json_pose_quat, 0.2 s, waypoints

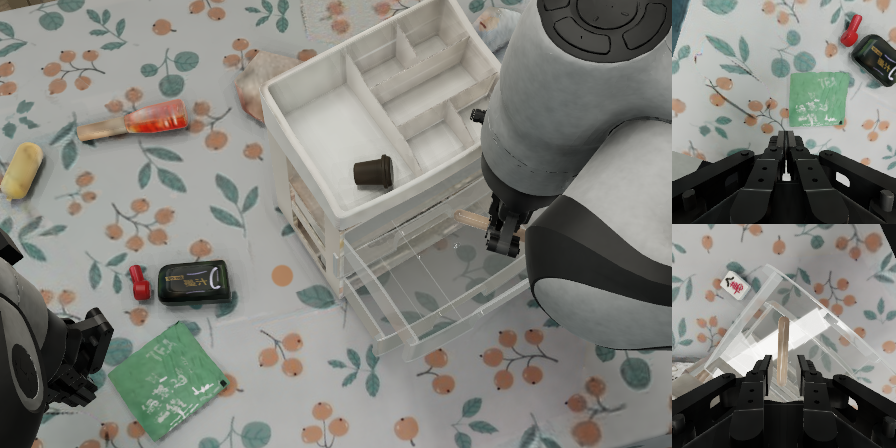R 387 -193 186, 8 -5 -100, -84 54 -10, 24. L 339 215 145, -7 -11 -99, 41 -91 7, 1. Camera 118 39 876, 39 -11 -91, -26 -97 0
{"right": {"position": [0.387, -0.193, 0.186], "rotation": [0.025, -0.477, 0.877, -0.043], "gripper": 0.024}, "left": {"position": [0.339, 0.215, 0.145], "rotation": [0.047, 0.976, 0.207, -0.044], "gripper": 0.001}}

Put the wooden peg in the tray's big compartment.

{"right": {"position": [0.388, -0.195, 0.175], "rotation": [0.027, -0.473, 0.880, -0.049]}, "left": {"rotation": [0.048, 0.976, 0.208, -0.044], "gripper": 0.000}}
